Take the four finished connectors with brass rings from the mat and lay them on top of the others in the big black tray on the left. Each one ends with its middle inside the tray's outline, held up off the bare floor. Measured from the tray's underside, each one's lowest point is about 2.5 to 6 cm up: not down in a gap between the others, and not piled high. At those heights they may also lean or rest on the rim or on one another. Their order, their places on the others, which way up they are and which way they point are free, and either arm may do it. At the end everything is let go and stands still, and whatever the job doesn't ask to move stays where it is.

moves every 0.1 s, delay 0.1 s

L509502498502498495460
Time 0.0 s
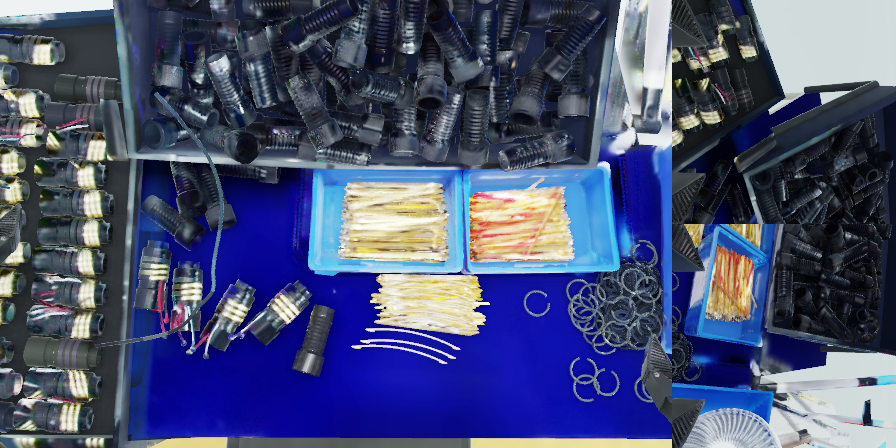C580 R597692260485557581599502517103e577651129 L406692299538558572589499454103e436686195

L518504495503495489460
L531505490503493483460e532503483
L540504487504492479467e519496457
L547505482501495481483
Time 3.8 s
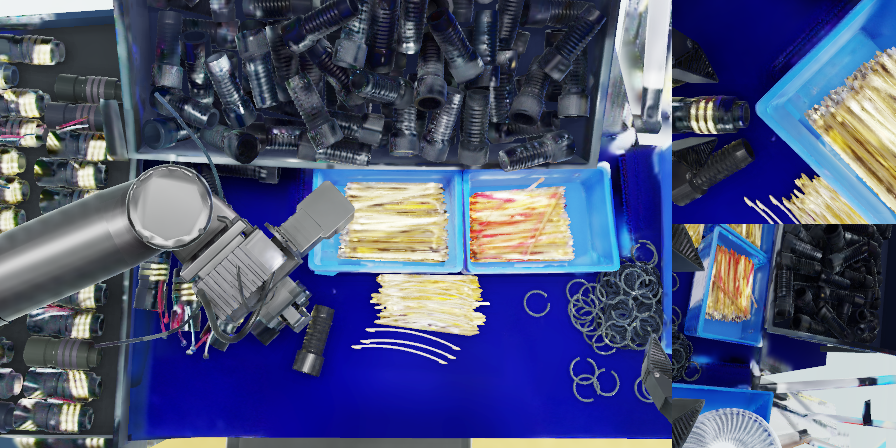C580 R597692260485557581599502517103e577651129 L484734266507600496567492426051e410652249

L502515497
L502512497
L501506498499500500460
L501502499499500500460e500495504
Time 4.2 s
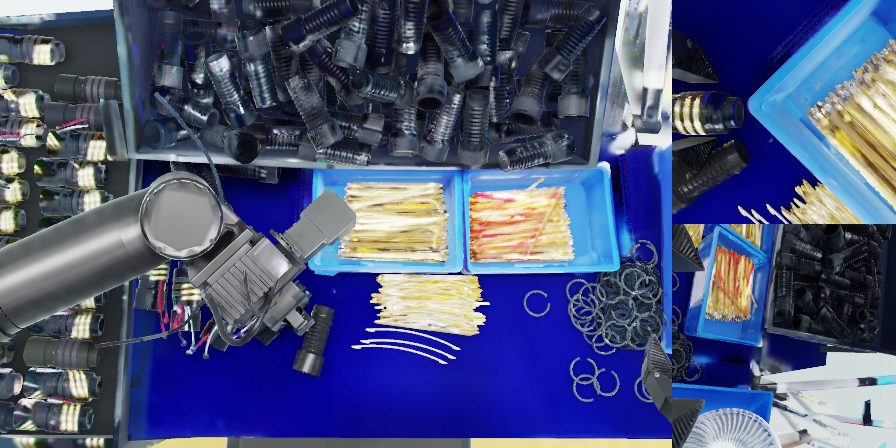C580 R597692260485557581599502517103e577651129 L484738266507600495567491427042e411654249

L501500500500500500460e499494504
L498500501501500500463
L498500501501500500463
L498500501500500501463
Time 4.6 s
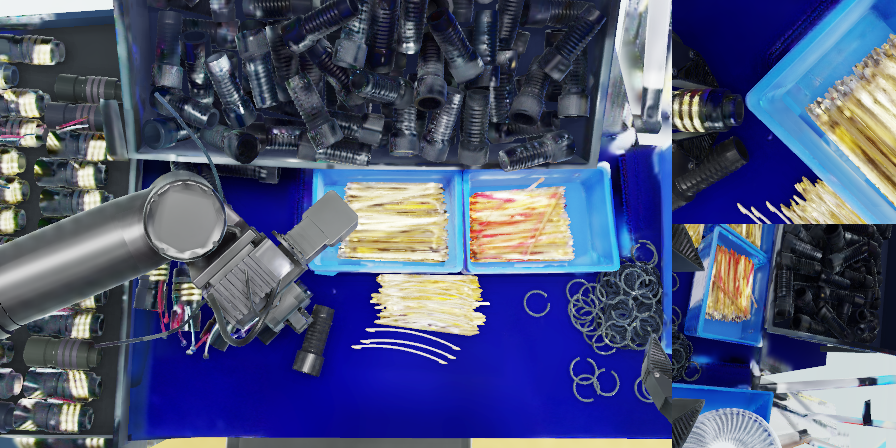C580 R597692260485557581599502517103e577651129 L485738266507600495567491426037e411653250

hold
hold
hold
hold
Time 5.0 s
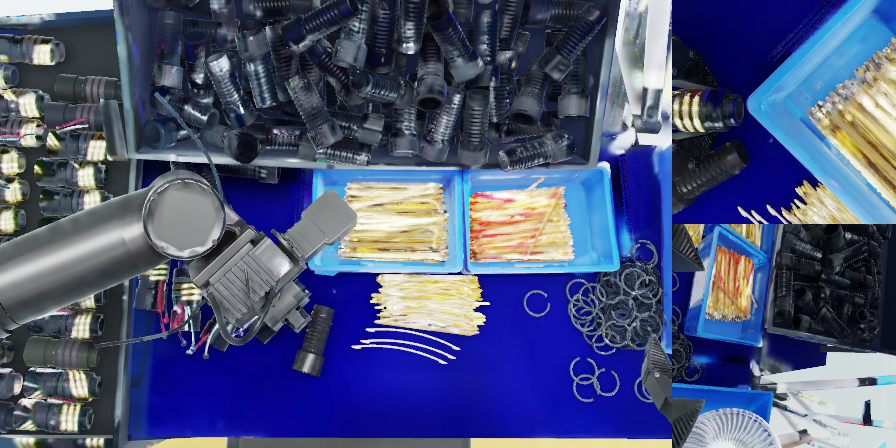C580 R597692260485557581599502517103e577651129 L484738266507600495567492426037e411652250

L500489500
L499478500
L497460502
L496448503501501500490
L494440503502502500490
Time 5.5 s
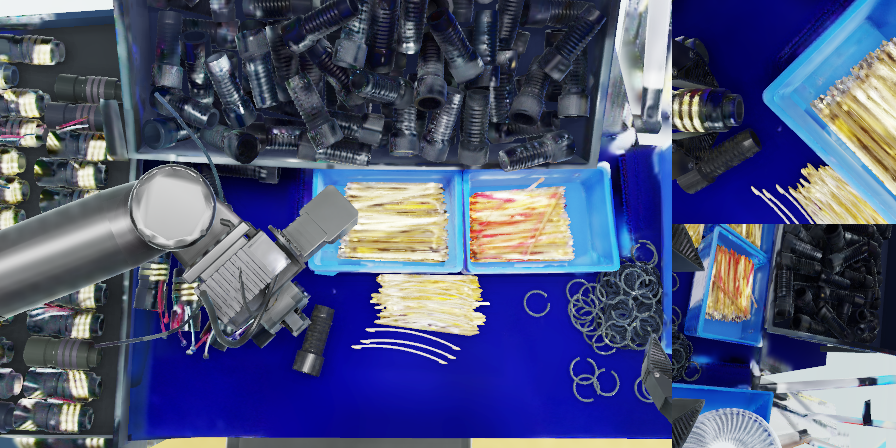C580 R597692260485557581599502517103e577651129 L484724264507600493566490426037e408646252

L491437502503503500490
L480439502503505500490e479447505
L471443503503506500490e476442499
L453459515504507502490
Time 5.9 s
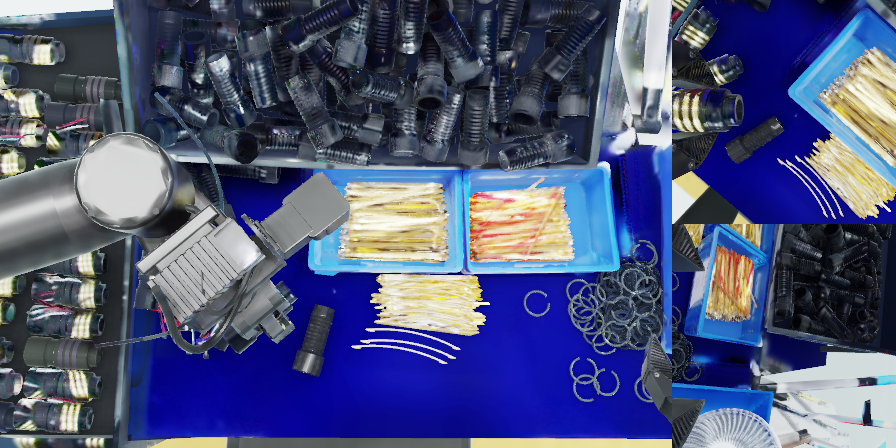C580 R597692260485557581599502517103e577651129 L478700262507599493561490421037e401631253

L444476522504508501490
L442493527502508501490
L444502530502509501490e481461481
L446506534503511501490
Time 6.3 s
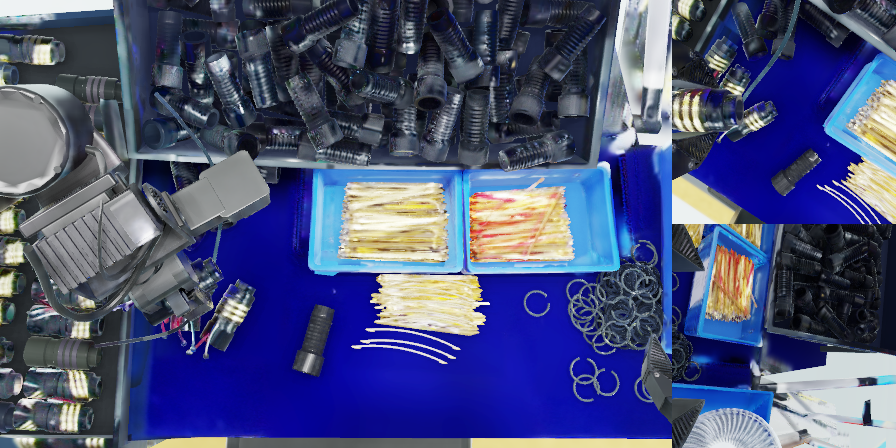C580 R597692260485557581599502517103e577651129 L457697271505600494550492414037e394620248

L440509538503516500490e475468466
L431514546503521501490e473474458
L424516552503526501490e472481453
L419519556502532501490e474489453
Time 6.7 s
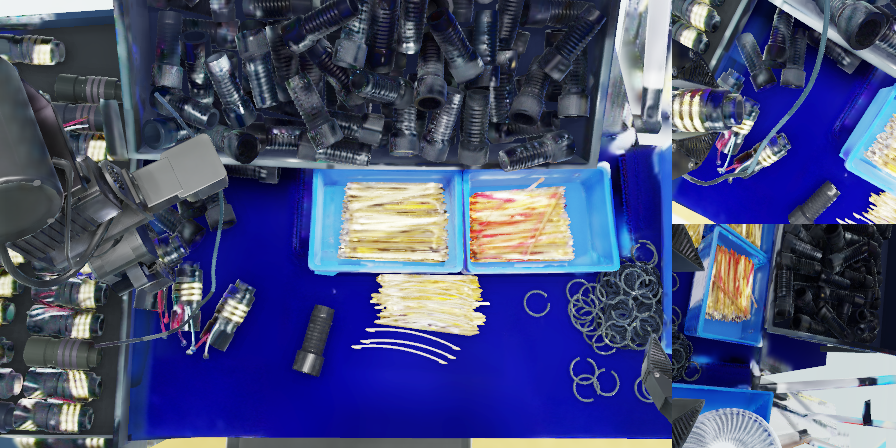C580 R597692260485557581599502517103e577651129 L447704281505600498545496411037e389614243

L413523554501539502490e477496457
L409531549500544505490e482502466
L402542540498546509490e489508477
L405554525496543513490e496512491
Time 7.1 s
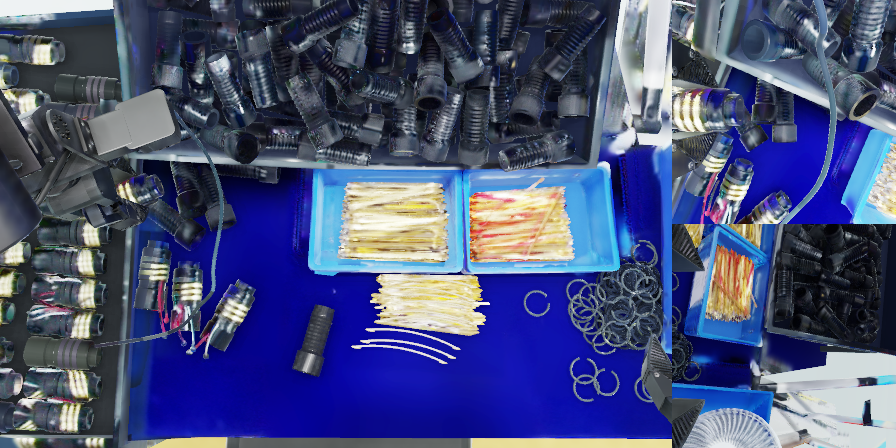C580 R597692260485557581599502517103e577651129 L437709302513599507524504403037e386613237

L413563512494535514490e502515503
L500500500500500500490
L500500500500500500490
L503497504500507498490
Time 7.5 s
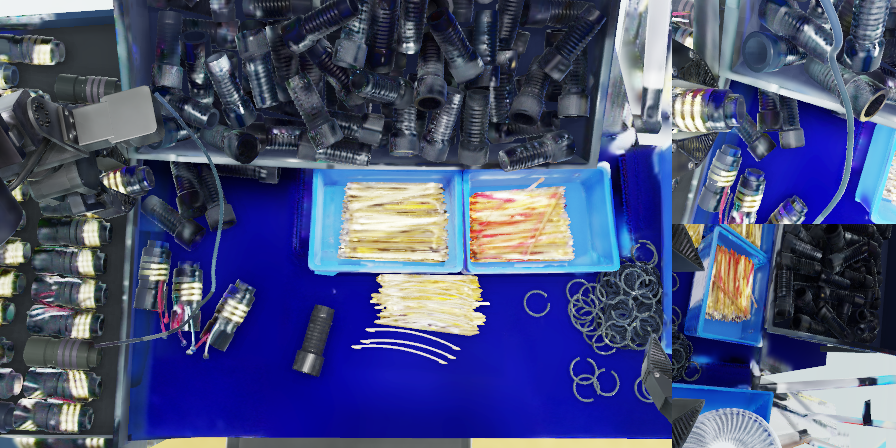C580 R597692260485557581599502517103e577651129 L437708301516599504519501402037e385613236

L503496500
L501498501
hold
hold
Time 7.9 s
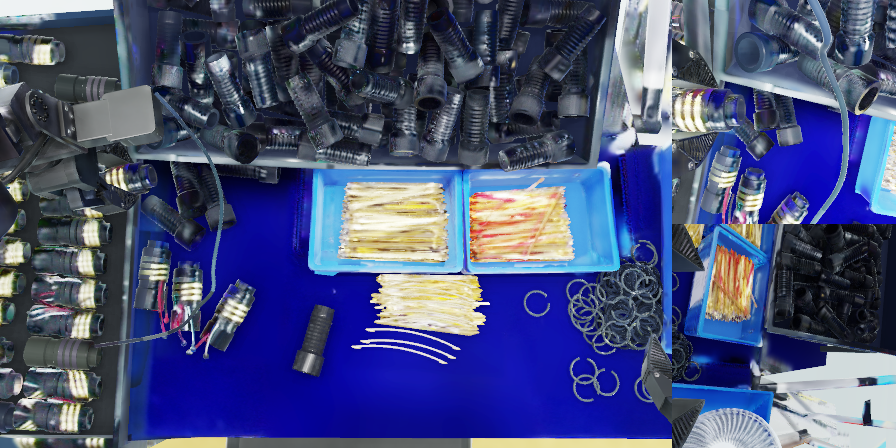C580 R597692260485557581599502517103e577651129 L438708301516599503516501401037e384613234

L490500495500501501490
L481500489500503502490
L471503492500505503490
L466506499500507504490
L464511506499507505490
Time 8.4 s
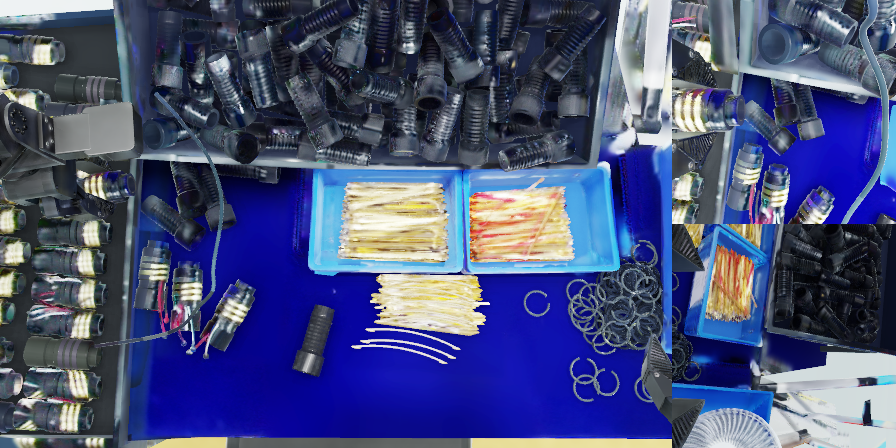C580 R597692260485557581599502517103e577651129 L428709299512599503508502400037e382614231

L466515510499507506490
L472522513499507506490
L478528512499508505490
L487533509499506504490
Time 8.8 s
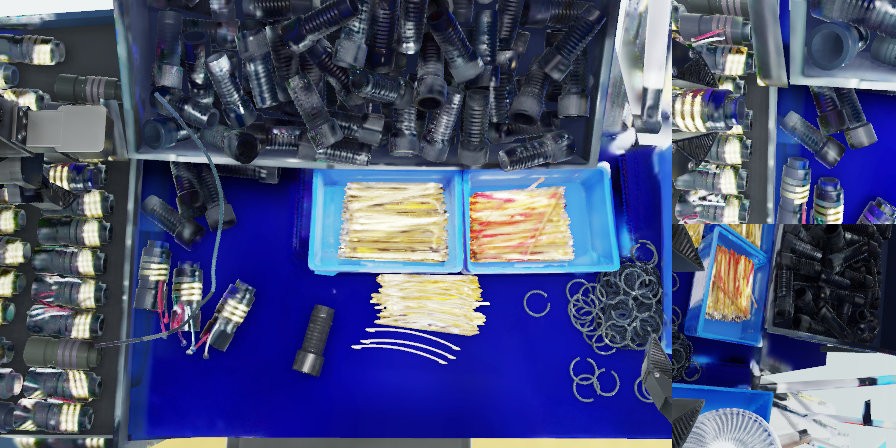C580 R597692260485557581599502517103e577651129 L416716305504600502496502400037e383615233

L493535506498503503490
L499528501498502501490e507514511
L500521499e503513505
L501513497499500500514
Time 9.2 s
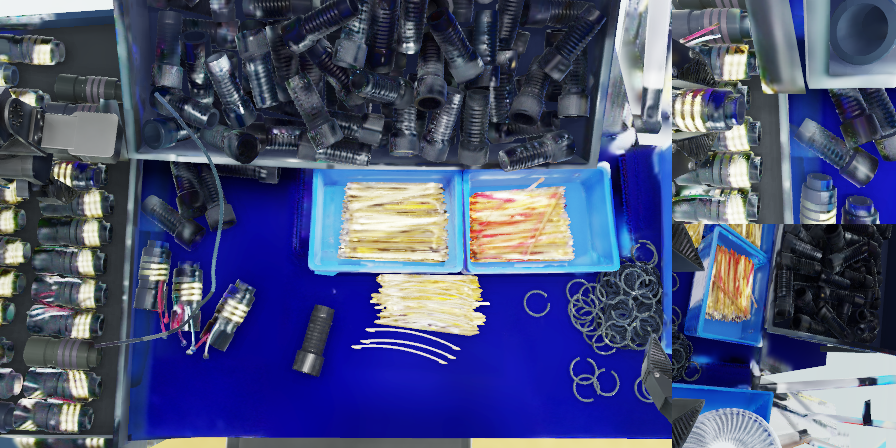C580 R597692260485557581599502517103e577651129 L414727307502600501493501400037e386618238

L500506498500500500513
L501500501500500500511
L500500500500500500505
hold
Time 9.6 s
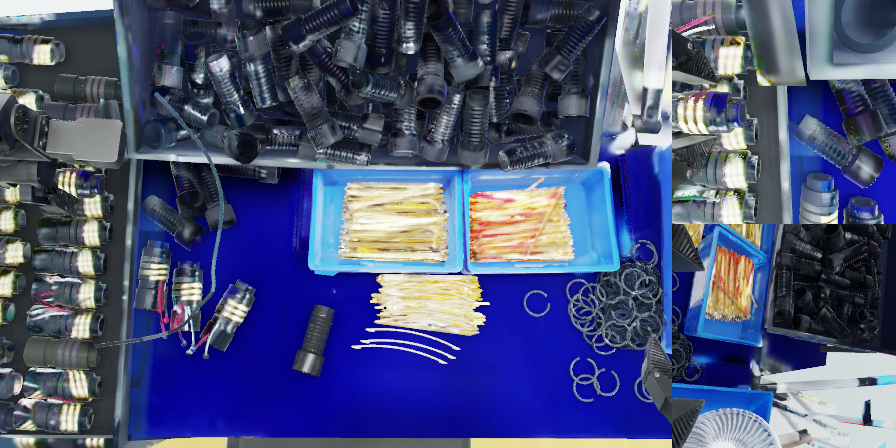C580 R597692260485557581599502517103e577651129 L414728307502600500493500400049e386619238

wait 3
L503489498500499500491
L505477497500498500492
L513474492499487499493
L519478486498477499500
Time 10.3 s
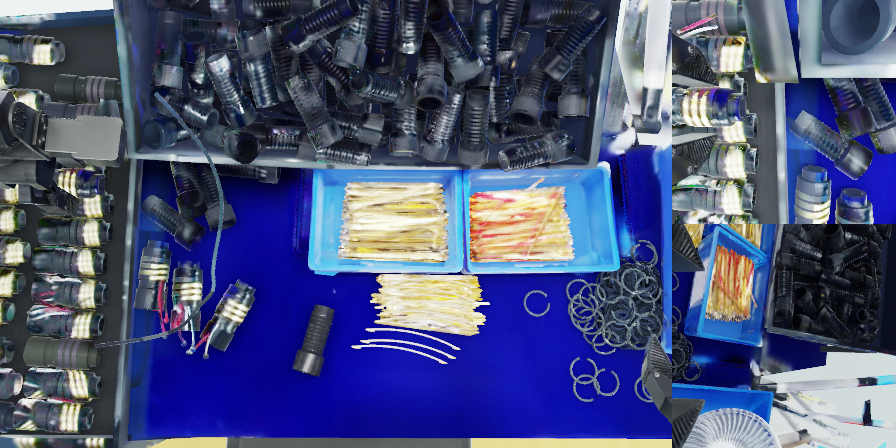C580 R597692260485557581599502517103e577651129 L416722304502600499503499400042e386618237

L525486480496473499500
L526491479496471499500
L527496479496470499500
L526498479495468499500
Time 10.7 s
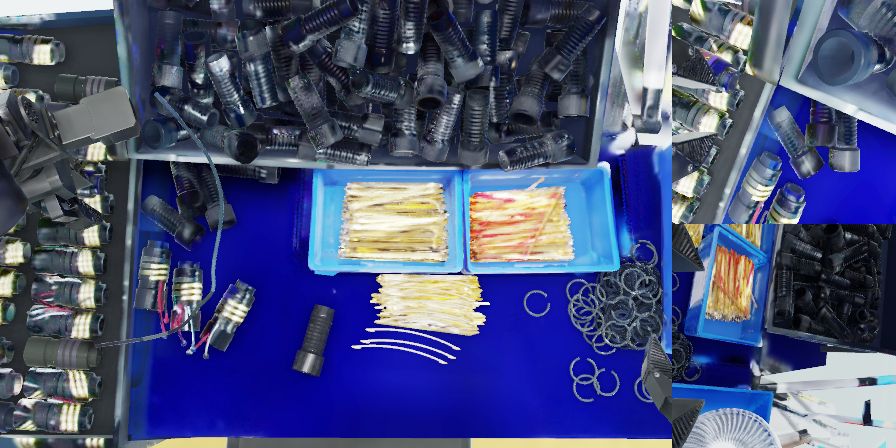C580 R597692260485557581599502517103e577651129 L425718295504600495546493412041e387619239

L523500481495471499500e508522509
L521502483495473499500e507524505
L521506481495474498500
L519506482495473499500
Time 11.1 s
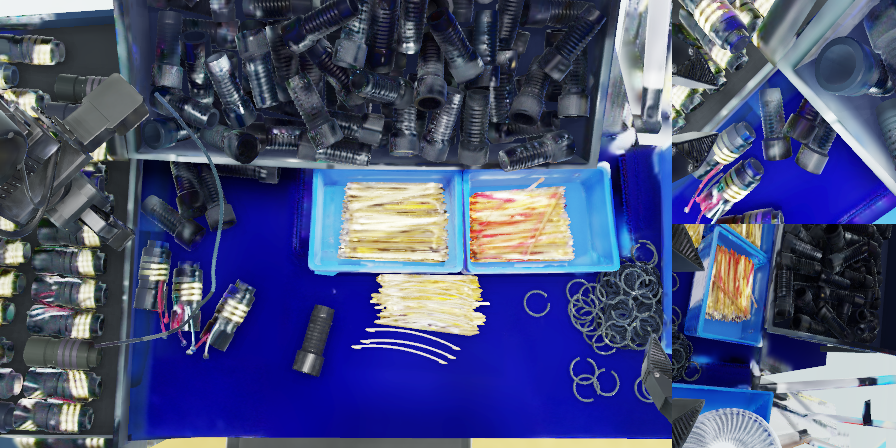C580 R597692260485557581599502517103e577651129 L434718288508599492576488436041e389624241

L522507480494468499500
L525509477494463499500
L523514473493463500500
L521517470492468501500
